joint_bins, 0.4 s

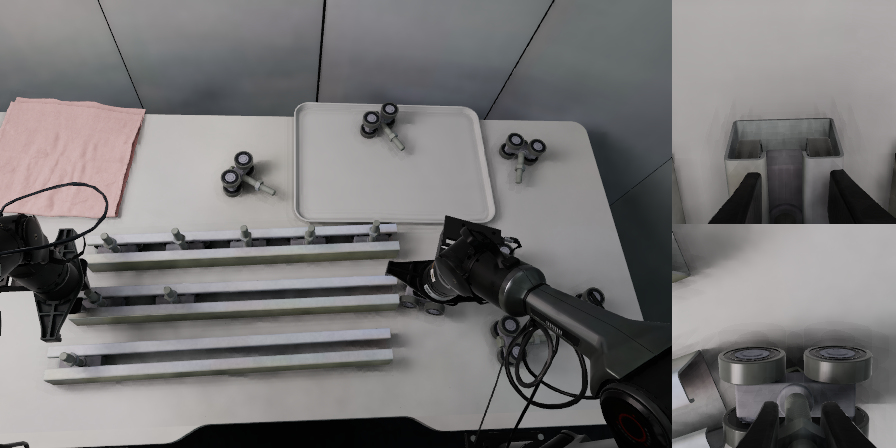R joints 26 96 -46 -12 40 52, 269 -208 69, 15 -6 -99, -29 -96 1, 18. L joints 9 99 -46 -1 42 -83, 264 348 54, 0 0 -100, 100 3 0, 30. Camera 28 22 843, 42 -9 -90, -3 -100 9

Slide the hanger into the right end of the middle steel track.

135 130 126 126 129 124 40 128 128 128 128 128 128 77
